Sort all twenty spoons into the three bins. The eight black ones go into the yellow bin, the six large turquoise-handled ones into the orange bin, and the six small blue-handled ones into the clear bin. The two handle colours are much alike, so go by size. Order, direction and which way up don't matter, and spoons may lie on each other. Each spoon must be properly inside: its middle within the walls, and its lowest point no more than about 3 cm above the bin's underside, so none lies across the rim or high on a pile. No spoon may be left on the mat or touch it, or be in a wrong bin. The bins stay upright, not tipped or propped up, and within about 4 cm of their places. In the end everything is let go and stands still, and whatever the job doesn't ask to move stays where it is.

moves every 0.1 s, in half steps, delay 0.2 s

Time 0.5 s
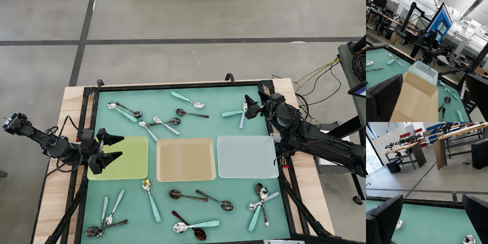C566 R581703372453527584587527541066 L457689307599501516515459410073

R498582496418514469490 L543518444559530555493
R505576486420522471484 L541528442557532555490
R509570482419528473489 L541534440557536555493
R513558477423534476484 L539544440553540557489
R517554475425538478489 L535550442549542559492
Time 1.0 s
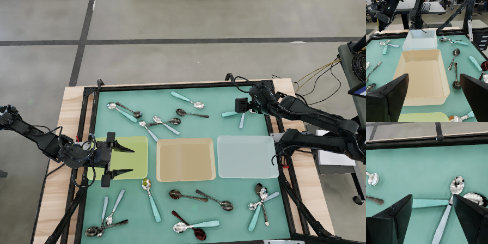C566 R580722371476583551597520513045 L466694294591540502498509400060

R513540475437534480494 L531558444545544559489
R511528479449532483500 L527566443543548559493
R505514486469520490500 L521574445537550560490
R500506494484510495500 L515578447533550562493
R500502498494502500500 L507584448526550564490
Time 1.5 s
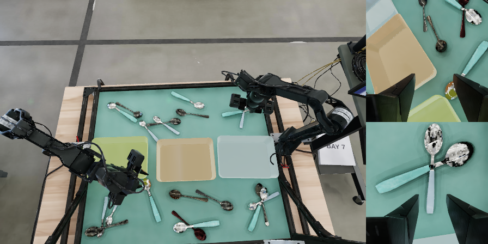C566 R584733365501600501597499474032 L474711278554584497444533424043

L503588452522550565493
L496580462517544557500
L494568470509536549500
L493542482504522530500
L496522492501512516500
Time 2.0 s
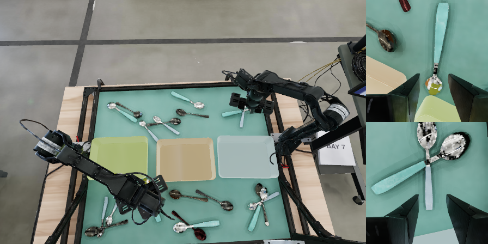C566 R584733365501600498596498474032 L474730268508600501411508454033

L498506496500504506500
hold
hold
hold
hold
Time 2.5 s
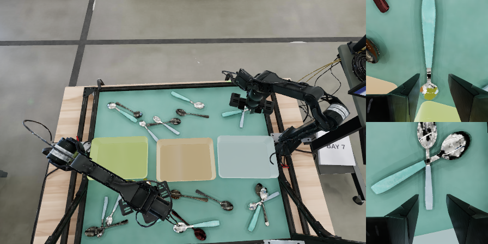C566 R584733365501600498597498474032 L473734266497600502408498461033

R498510500 L500510500
R496518500500498498500 L504520502500502500500
R496536500500496498500 L506538500
R496548502502494500500 L508550500500504500500
R498546500 L504546500
R500534500 L502534502
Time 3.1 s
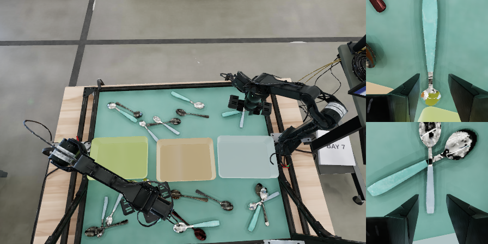C566 R583739365501600499597498476032 L474741266497600502407498462033

R500520500 L500520500
R500512502 L500512500
R500506502
hold
hold
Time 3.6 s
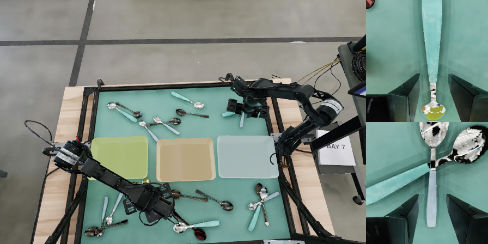C566 R583744365501600499597499477032 L474746266497600502407498463033

hold
R500502500 L500502500
R500506500 L500506500
R500506500 L500508500
R500508500 L500508500
R500508500 L500508500
R500508500 L500508500
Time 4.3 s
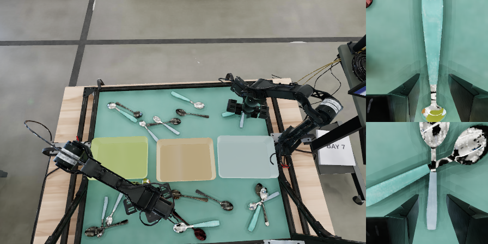C566 R583745365501600499597499477032 L474747266497600502407498463033

R502508500 L500508500
R502508500 L500508500
R500508498 L500506500
R500508500 L500508500
R500508500 L500508500
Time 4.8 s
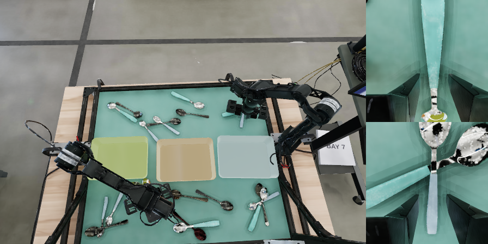C566 R583747365501600499597499477032 L474749266497600502407498463033

R500508500 L500508500
R500508498 L500508502
R500508500 L500508500
R500500500 L500500500
R500500500 L500500500
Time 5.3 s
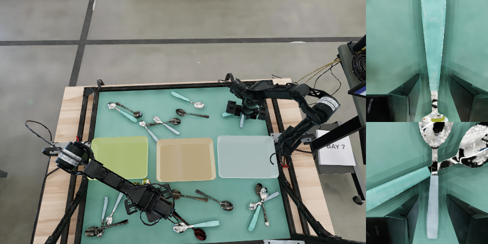C566 R583749365501600499597499477032 L474750266497600502407498463033

hold
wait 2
R502502500
hold
R502502498498500500468 L498502500500498500468
R502502500500500500468 L498502500500498500468
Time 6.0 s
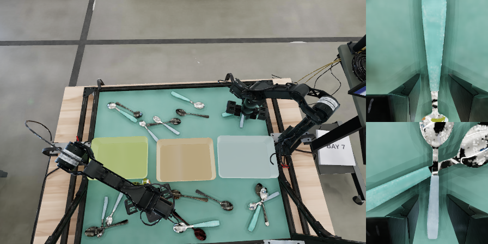C566 R583749365501600499597498477031 L474750266497600502407498463033

R502502498500500500480 L498504500500500500480
R502502498500500500489 L498502500500500500489
R502502498498500500489 L498502500500500502489
R502502498498500500489 L498502500500500502489
hold
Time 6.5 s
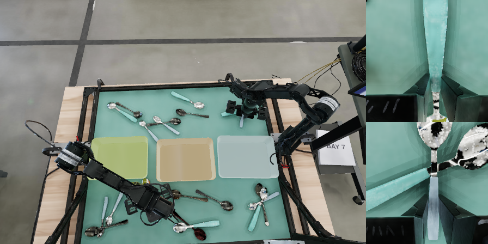C566 R582749365500600499597500477011 L475750266498600502407499463012

hold
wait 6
R502488498 L500488494
R502474498 L501474490
R500436496500496500490 L501436482
R498404494500492500490 L503402480
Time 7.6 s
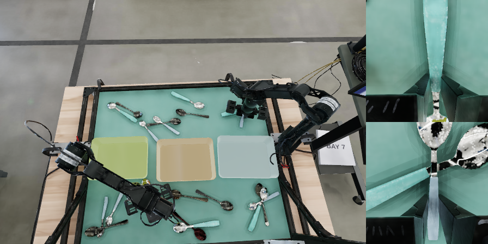C566 R583747365501600498597499477011 L474749265496600502407497463012

R500392472502470500490 L507388490500498498490
R505396450500448500490 L506394502500496498490
R504432428500424500490 L528428530500478498490
R505464416500410500490 L545460553500462498490
R505492410500404500490 L571484586500442498490
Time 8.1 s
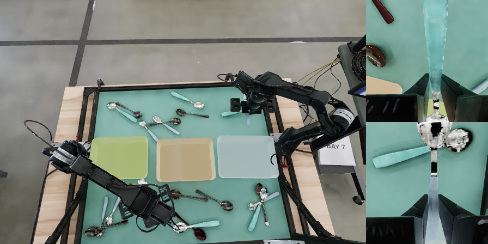C566 R583724356502600499600498510011 L476726264496600502409498459012

R507498410500404500490 L586492605500430498490
R507504410500404500490 L596498616500422500490
R505504410500404502490 L595500618500420500490
R505534410500406502490 L582530603500430498490
R505562412500406500490 L571558588500440498490
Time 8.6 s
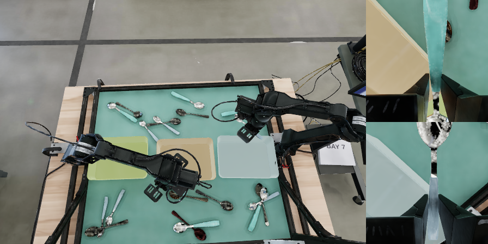C566 R584723336502600500565499576011 L495725286496600501442499418012

R504584430500424500490 L545582553500464498490
R501590448500444500490 L524586527500482498490
R502580472500470500490 L508576506
R501564488500488500490 L504562502
R500538498500498500515 L502534502500498500516
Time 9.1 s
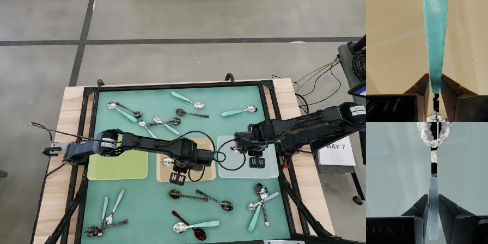C566 R585740318501600500506500600011 L507742301496600501475500403012

R498518498500500502515 L502514502500498500516
R498504500500500502513 L504502502500500498513
R500502500 L504498502
L502496502
L502496500
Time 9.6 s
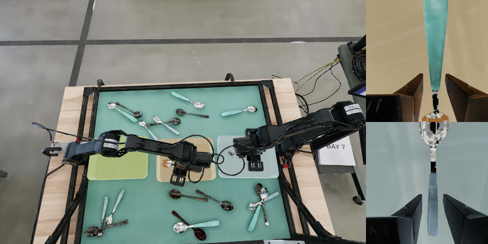C566 R585747317501600501503499600025 L506749301496600501476499403026

L502496502
L502496502
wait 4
R500486500500500498505 L500488500
R500472500500500498505 L500478500
R498434508 L500442494
R497404520500498500500 L501414488
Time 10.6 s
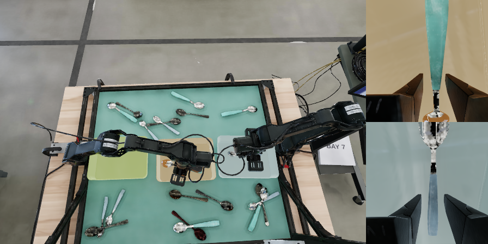C566 R585746317501600500503499600028 L507748302497600501476500403026

R491406558500492502500 L502408458504496492500
R489426592500486500500 L506416430507494486500
R485460623500482500500 L510454394509494482500
R484484637500480500500 L511482378511494481500
R484498645500480500500 L508518386511494483500
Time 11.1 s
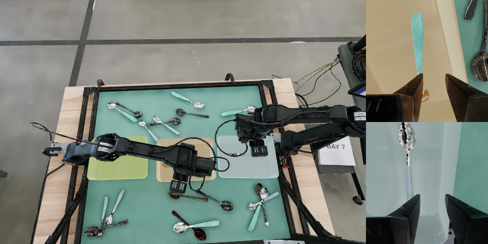C566 R583727331502600500497500600029 L508729291503600504478504403026

R484500645500478500500 L508536402509494482500
R484522631500482500500 L505534444505494488500
R487540615500482502500 L502522470502496494500
R492536574500490500500 L502508492
R496520540
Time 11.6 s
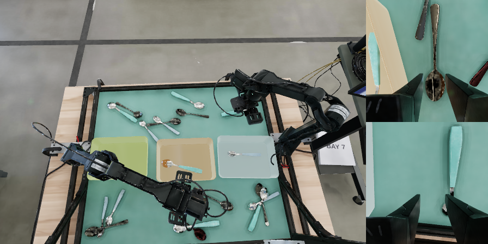C566 R580729365502600499481501598029 L510733269516598512484514402026

R497508514
R498502506
hold
hold
hold
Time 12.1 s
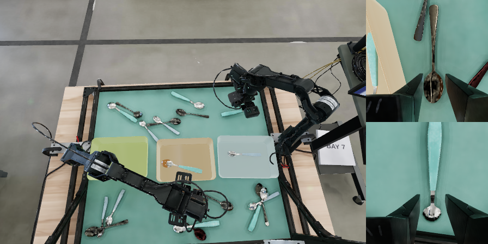C566 R579733372502600499478502598029 L510734268516598512484515402026

hold
R500510502 L502510500
R500518504 L504518500
R500538504 L508536502500498500500
R500552506500504502500 L510552503500496502500
R500552504 L510552503
R502546500 L508548504
R502534498 L506532502
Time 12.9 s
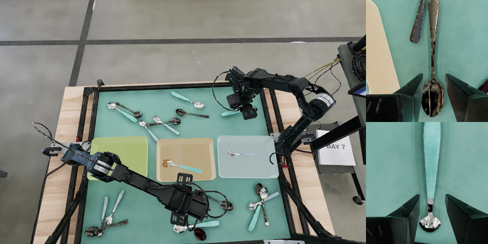C566 R579743374501600500479501598029 L511743269515598513485515402026

R500526500 L502524502
R500516500 L500516502
R500512498 L502510500
R502510498498500498470 L502506500
R502508500498500498470 L502506500
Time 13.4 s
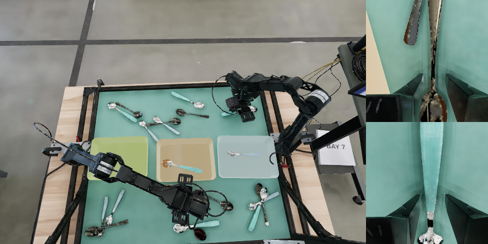C566 R579748373501600499479501598029 L512749269515598512486515402026

R500504500500500500482 L500506500500500500474
R502504498500500500488 L500504502502500500474
R502504498500500500488 L500506502502500500485
R502502498500500500488 L500502502500500500495
L498504500500500500495
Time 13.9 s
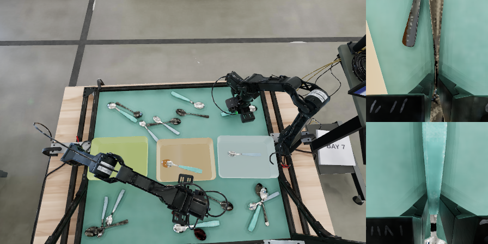C566 R579749373501600499479501598012 L512750269516598513486515402006

L500504502500500500495
hold
L498504502
hold
hold
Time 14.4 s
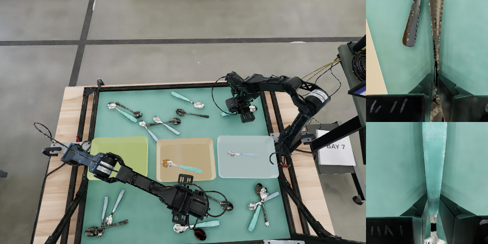C566 R579749373501600499479501598012 L512750269516598512486515402006

R502492498 L500492502
R502480498 L500480502
R496442496 L500442502
R492412494 L500412500
R467402474500502500490 L488398505
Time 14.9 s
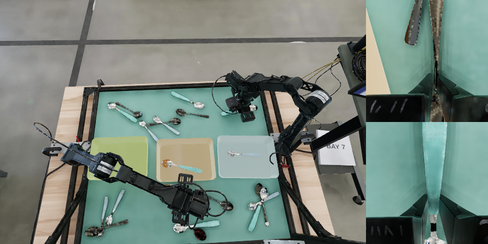C566 R578746373501600500479501598012 L512748270515598513486515402006

R446410455500504500490 L473408512498498500495
R420444433500506500490 L438446529496496500495
R404474420500508500490 L410474541494492500495
R397494412500510500490 L387498552494492500495
R397496414500510500490 L383500553494490500495
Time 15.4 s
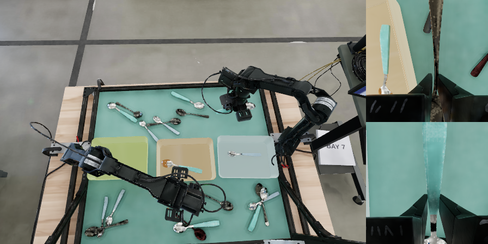C566 R566727363501600499481501598012 L504728273515598511487513402006

R397498414500508500490 L377500553494490500495
R395498414500508500490 L377502555492490500495
R395498414500510500490 L377500555492492498495
R395498416500510500490 L377502555492492500495
R397498416500508500490 L379502555492490500495
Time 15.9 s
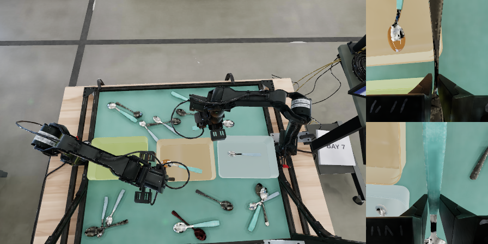C566 R539727341502600500489501599012 L474727287514599507496508400006

R397498416500508500490 L379502555494490500495
R410522425500508500490 L393526548494492500495
R424546436500506500490 L410548541496494500495
R452570461 L444572525
R475582481 L473582512
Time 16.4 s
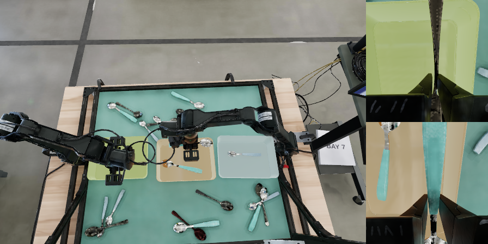C566 R513731320502600500496500600012 L442731302514599503505502400006

R492574496 L492572504
R498558498 L498556502
R500532500500502500515 L500530500498500498521
R502516502500502500515 L500516500498498498521
R500506502500500500513 L502504500500500498517
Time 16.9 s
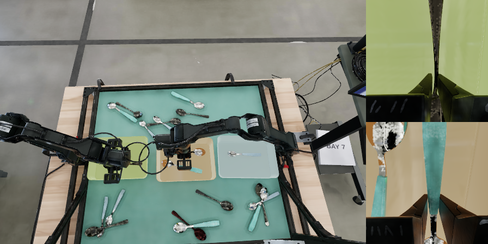C566 R510746317502600500496500600013 L439746303514599502505502400008

hold
hold
hold
hold
R500488500 L500486500
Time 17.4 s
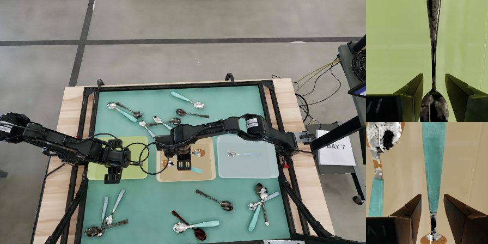C566 R510748317502600500497500600026 L439748303515599502505501400026

R500478500 L500474500
R500442492 L499438510500502502500
R505414486 L497410520500504502500
R513416453500500504500 L495420558502514504500
R522438423500498506500 L487446589504524506500
R534472392500498508500 L485474621504534508500
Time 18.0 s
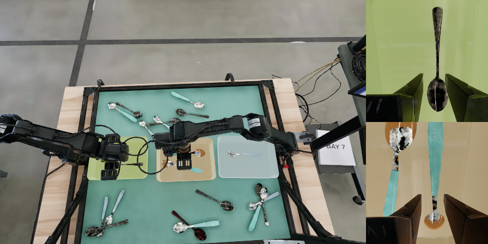C566 R510735315502600500496500600026 L438735307513599502503501400026

R539492380500496508500 L484490633503538510500
R539502372500496508500 L482500639503538510500
R539498372499496510500 L482498639502538508500
R541498372499498510505 L480498641501536510500
R541498372499498510505 L482498641501538510500
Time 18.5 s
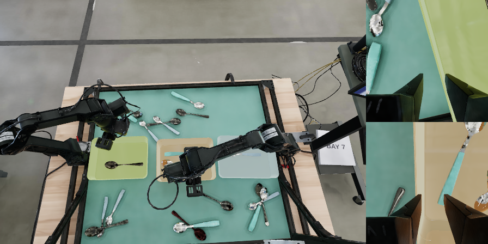C566 R519730287496600500493499600026 L435730337506600499474501404026

R541498372500498508500 L483508623501534510500
R539500374500498508500 L484516609500530508500
R534508390498498508500 L492520570500518504500
R529516406500498508500 L498518538500508502500
R517518443 L499510512
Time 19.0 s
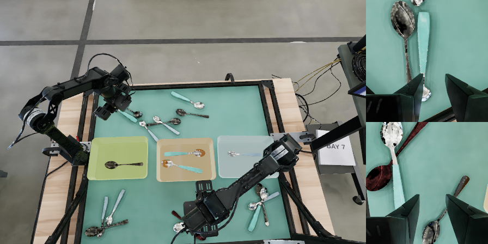C566 R530730253487599500491499600031 L430732369498600497446497416026

R508514470 L500502504
R502510492
hold
hold
hold
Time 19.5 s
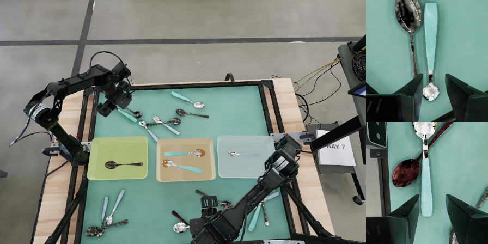C566 R532734245485599501490498600031 L431734370498600497446496416026

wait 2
R504508498500498492500 L498508502
R508518496501496486500 L498518504
R510536495501494478500 L496538504
R512550493502494472500 L498552504
R508552496503498482500 L498554502
R504544498500500494500 L500546502
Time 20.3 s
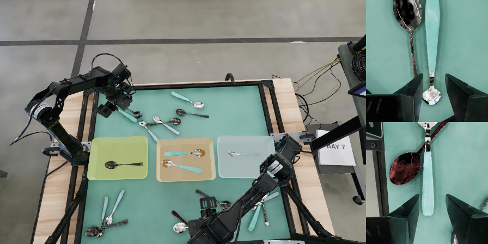C566 R533739244496600501488498599031 L430739370498600497446496416026

R500532498 L500534500
R498524500 L498524500
R498516500 L498516500
R500512500 L500512500
R502510500 L500508500
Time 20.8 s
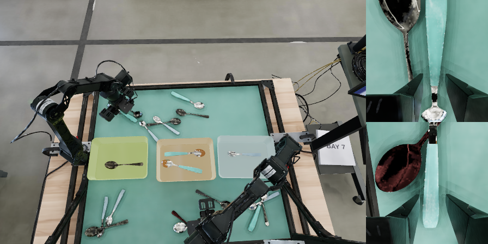C566 R534748244502600502487498599031 L430748371498600497446496416026

R502508500 L500506500
R500502500500500500469 L500504500500500500474
R500504500500500500469 L498502498500502500474
R498502500500500500481 L498502498500500500486
R500504502502500498482 L500500500500500500489
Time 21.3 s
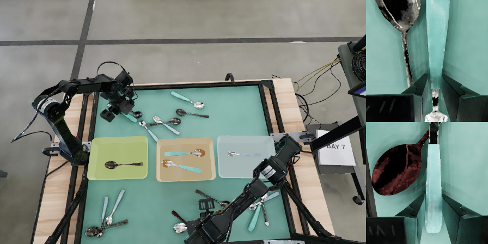C566 R535749244502600501487499599018 L430750371498600497446496416012

R500502500500500498482 L500500500500500500489
R500502500500500500482 L500500500500500500489
hold
hold
hold
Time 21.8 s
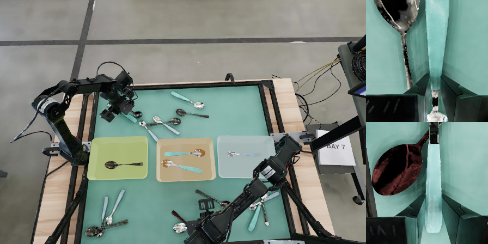C566 R535749244502600501487499599018 L430750371498600497445496416012

hold
L500488500
L500476500
L504438498
L508408494
L535394476502494498490
L557396457502486496490
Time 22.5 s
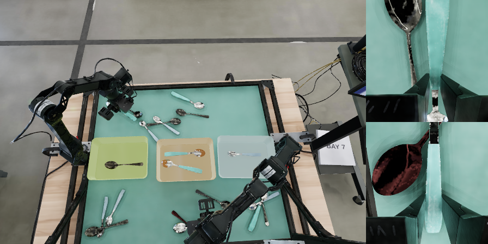C566 R535749244502600502487499599018 L431739370498600497445496416012

L584430435500480494490
L601460420498478492490
L611486412498476494490
L611492414500474492490
L609498414498474494490
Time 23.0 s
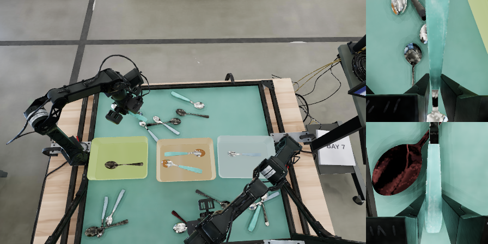C566 R535749244502600502487499599018 L452724354502600498459499409012

L611498414498476494490
L611498414498476494490
L611498414498476492490
L611496416498476492490
L611496412498476492490
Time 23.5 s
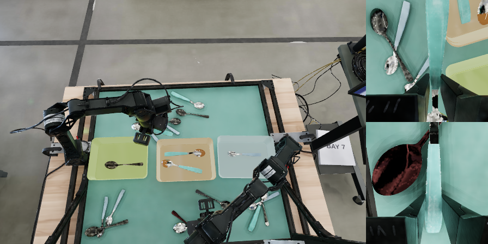C566 R535749244502600502487499599018 L476724335506600499477501403012

L611504412496476494490
L611512414496476494490
L592542429496480494490
L575566442498484494490
L544570466498490498490
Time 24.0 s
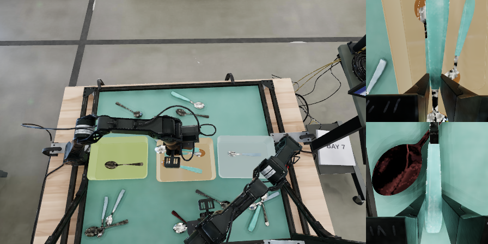C566 R535749244502600502487499599018 L504727313512599500497501400012

L521560485
L506536496500498498516
L502518498500498500516
L500504500500500500514
hold
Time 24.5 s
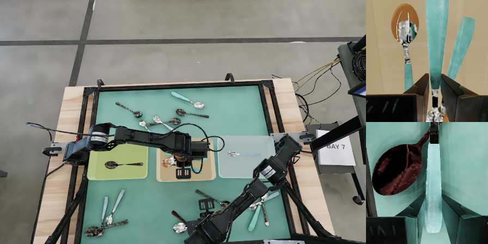C566 R535749244502600502487499599018 L511741307513599501503500400018

hold
hold
hold
hold
hold
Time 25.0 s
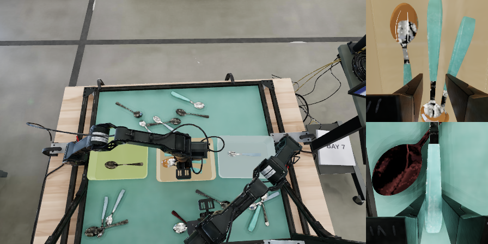C566 R535749244502600502487499599018 L511741307513599501504500400027

hold
R500488502 L500486500
R500476502 L500472500
R498438506 L489452509500502500500
R497404512 L479440519502504500500
R489396545 L451460547502510504500
R482404575498504500490 L428486568502516506500
